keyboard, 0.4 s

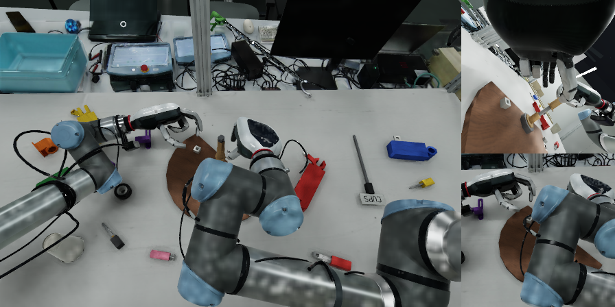R 37 645 404, -66 73 18, 28 2 96, 36, tips -29 110 191, -30 161 192, -52 159 185, -19 106 114, -62 116 85. L -95 682 461, 69 -24 -69, -67 15 -73, 62, tips -66 -92 182, -64 -172 185, -84 -159 173, -37 -102 119, -79 -117 77. Camera 844, 4 86 50, 100 -5 0

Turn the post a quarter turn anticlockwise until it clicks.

R> a11 r25 w2 k5 e3 l15 z8 L> x2
